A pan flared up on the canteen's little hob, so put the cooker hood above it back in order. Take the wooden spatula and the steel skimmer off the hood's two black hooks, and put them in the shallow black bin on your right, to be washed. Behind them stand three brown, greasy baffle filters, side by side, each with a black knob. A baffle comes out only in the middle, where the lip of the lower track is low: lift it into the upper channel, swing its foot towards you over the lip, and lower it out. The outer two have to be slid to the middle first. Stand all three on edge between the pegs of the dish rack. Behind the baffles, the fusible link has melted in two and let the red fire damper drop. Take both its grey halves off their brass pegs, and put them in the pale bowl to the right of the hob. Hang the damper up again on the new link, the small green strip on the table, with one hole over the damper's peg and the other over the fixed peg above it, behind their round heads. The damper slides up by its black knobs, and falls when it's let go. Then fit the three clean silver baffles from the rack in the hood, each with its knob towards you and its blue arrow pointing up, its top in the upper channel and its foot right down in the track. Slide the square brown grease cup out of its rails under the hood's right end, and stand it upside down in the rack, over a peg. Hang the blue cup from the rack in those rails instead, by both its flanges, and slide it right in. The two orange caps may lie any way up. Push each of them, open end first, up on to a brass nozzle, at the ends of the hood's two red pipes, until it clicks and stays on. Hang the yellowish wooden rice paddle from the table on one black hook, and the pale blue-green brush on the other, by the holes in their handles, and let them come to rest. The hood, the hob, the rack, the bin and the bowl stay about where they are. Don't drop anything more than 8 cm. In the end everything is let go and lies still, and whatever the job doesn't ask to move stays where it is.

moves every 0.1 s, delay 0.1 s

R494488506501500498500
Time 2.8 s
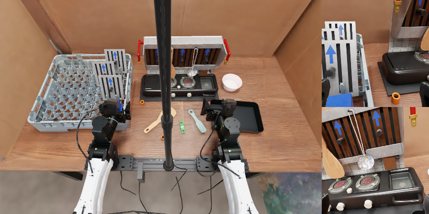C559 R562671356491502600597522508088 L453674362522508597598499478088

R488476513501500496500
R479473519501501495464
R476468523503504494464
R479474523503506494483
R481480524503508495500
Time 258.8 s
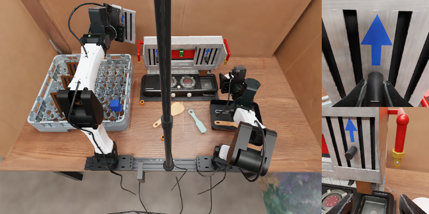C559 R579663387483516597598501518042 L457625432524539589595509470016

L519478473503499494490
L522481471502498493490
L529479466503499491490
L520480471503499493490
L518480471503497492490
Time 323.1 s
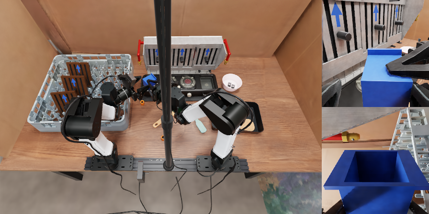C559 R487670381429501571501600499044 L484667386582499558558503418066

R526504484 L478513478494492499500
R527506484499500499490 L479514481493491499500
R529509482499500497490 L492516485492489499478
R532511480500501495490 L502523488490485499478
R527511484500501495490 L502522490491487499490
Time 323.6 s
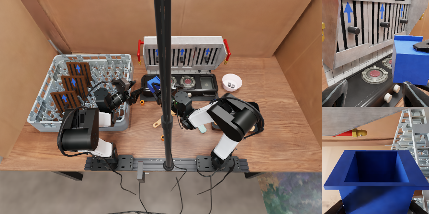C559 R493668375429499571500600501044 L477668381577500563563501423054

R528514496503504490490 L498523493492482501500
R533522506505508483490 L496526494491478502500
R539527510507510478490 L496530491490474503500
R539525511509510476490 L491531493490471504500
R538524511509509475490 L486531493490469505500
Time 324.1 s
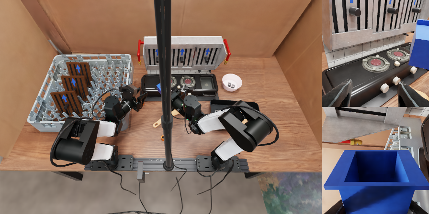C559 R505671371435505575515599506044 L482676377564508576577495436044

R537524510509509475490 L483531493489467505500
R537524510508508474490 L484528496489467504500
R538525510507508473490 L484524499489467503500
R539525510507509473490 L482525499489467502500
R539524509507508474490 L482521499490467502500
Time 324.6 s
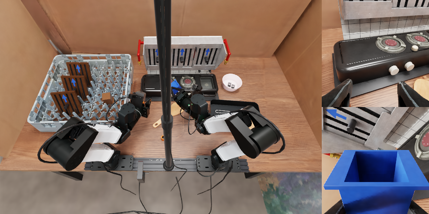C559 R517676375445514582541590513044 L484686374541522588591494459044

R541526509506509473490 L481518498492467501500
R543525509506510473490 L480517496494467501500
R543525508506510473490 L479519497498468502500
R544527508505510473490 L478521499500470503500
R542525508505510474490 L477529502501478503500
